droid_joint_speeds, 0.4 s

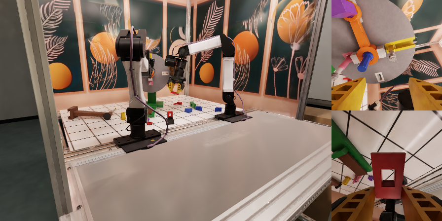R joints 43 94 80 -65 -17 99, 220 -49 150, -6 33 -94, -84 -52 -13, 34. L joints -35 70 36 36 1 -78, 330 66 290, 80 -59 3, -15 -15 98, 58. Camera -667 608 328, 80 -54 -26, -55 -83 0

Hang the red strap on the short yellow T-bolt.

[-0.08, -0.15, 0.15, -0.12, -0.41, -0.07, 0.75, 0.00, -0.06, -0.17, 0.24, 0.09, 0.45, 0.29]
